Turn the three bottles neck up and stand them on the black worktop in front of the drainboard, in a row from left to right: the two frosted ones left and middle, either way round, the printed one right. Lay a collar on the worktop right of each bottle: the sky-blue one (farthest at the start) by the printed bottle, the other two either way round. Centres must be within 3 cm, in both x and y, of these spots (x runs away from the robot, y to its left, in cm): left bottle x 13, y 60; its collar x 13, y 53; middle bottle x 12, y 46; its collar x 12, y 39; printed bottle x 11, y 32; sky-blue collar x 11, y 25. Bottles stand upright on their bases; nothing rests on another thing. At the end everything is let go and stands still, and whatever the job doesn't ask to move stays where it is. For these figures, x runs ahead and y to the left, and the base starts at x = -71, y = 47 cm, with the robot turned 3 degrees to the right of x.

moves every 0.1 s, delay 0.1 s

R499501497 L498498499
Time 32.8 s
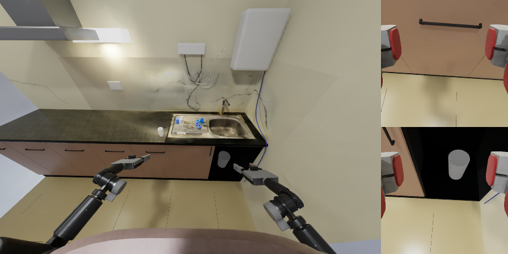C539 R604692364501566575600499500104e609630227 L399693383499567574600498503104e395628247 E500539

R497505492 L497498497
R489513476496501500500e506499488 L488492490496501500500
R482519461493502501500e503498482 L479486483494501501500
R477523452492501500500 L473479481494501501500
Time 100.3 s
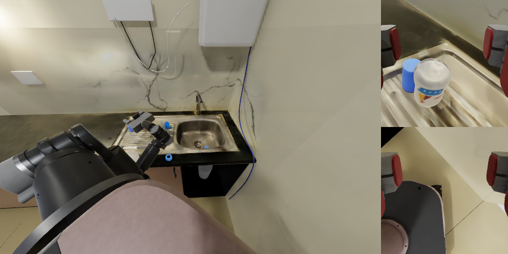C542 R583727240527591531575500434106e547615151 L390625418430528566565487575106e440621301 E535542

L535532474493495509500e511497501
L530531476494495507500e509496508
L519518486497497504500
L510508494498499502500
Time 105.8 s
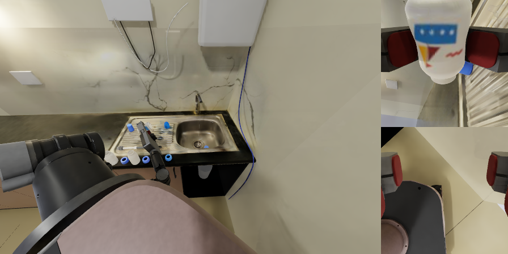C542 R583727240527591531575500434106e547615151 L422627387460502592496600496018e410623271 E535542

L539500457488520551490
L538500457492517552490
L538500456496516552490
L533503458500514550490
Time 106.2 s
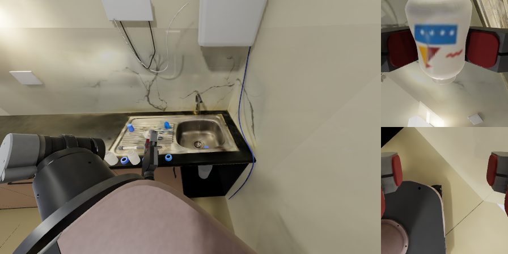C542 R583727240527591531575500434106e547615151 L437626371485491599431573496018e398618263 E535542

L527507459503513550490
L518515462506511546490e482492501
L511523464508509541490e488497506
L507530476506506528490
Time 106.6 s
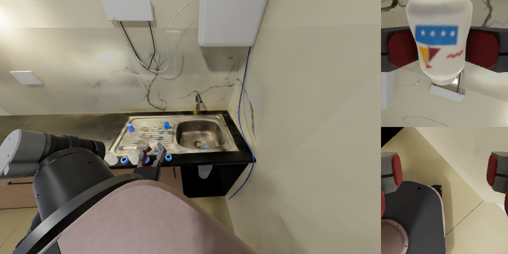C542 R583727240527591531575500434106e547615151 L445633354512482598401509514018e391615261 E535542

L502534487504504515490
L501526495503502507490
L501518500
L501510500500500500540
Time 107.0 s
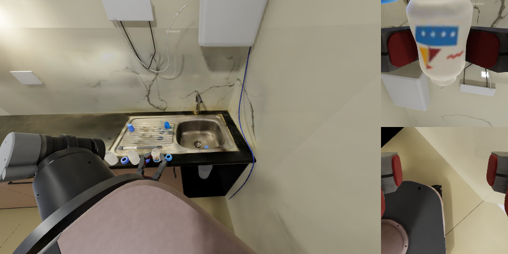C542 R583727240527591531575500434106e547615151 L446644350519480596402494518021e395618264 E535542

L500504500500500500540
L500502500500500500540
L500501500500500500540
L500500500500500500540
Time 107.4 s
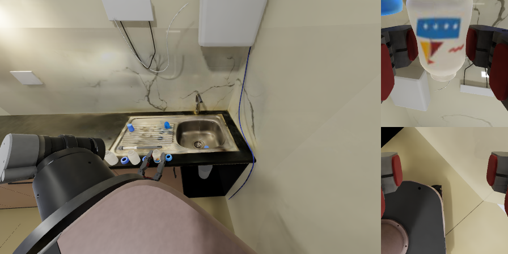C542 R583727240527591531575500434106e547615151 L446645350519480596402494518085e397619265 E535542

L500500500500500500521
L500500500500500500506
hold
hold
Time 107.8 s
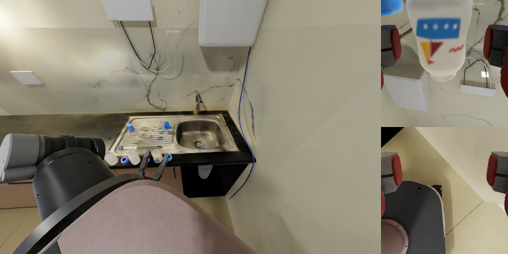C542 R583727240527591531575500434106e547615151 L446645350518480596402494518106e397618264 E535542

hold
L500499498
L499499495
L496495481
L494490468
L493486460
L492483457
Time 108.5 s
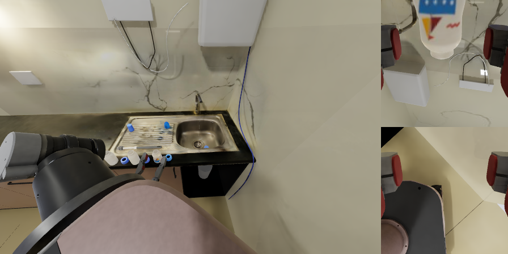C542 R583727240527591531575500434106e547615151 L444640338518479596402495517106e396616260 E535542

L492484460e498493488
L494485466e499496492
L498492480
L499498492
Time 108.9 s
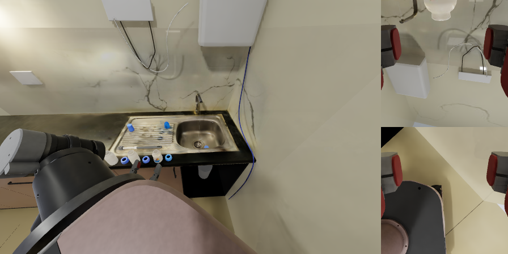C542 R583727240527591531575500434106e547615151 L441634324518480596402494517106e395613255 E535542

L499499497
hold
hold
hold
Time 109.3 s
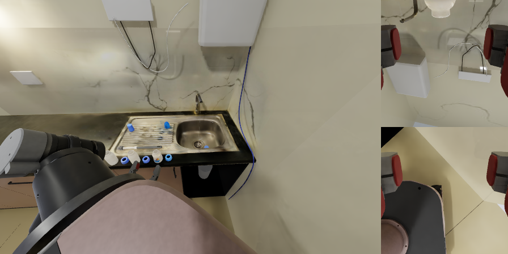C542 R583727240527591531575500434106e547615151 L441634324518479596402495517106e396613254 E535542

hold
hold
hold
hold
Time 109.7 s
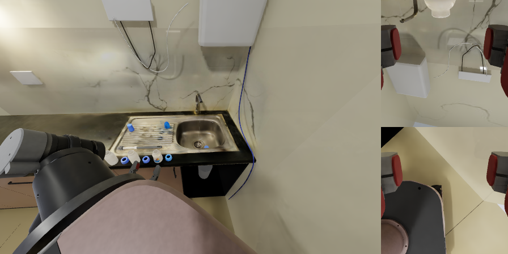C542 R583727240527591531575500434106e547615151 L441634324518480596402494517106e396613254 E535542

hold
hold
hold
hold
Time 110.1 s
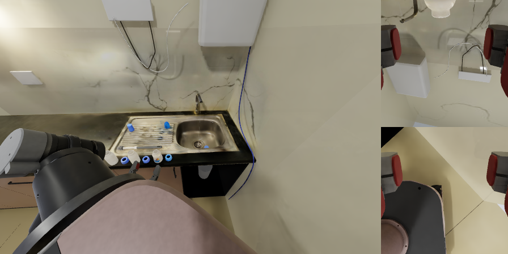C542 R583727240527591531575500434106e547615151 L441634324518480596402494517106e395613254 E535542

hold
hold
hold
hold
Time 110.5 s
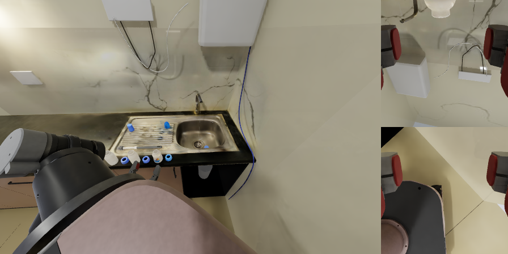C542 R583727240527591531575500434106e547615151 L441634324518480596402494517106e395613254 E535542

done
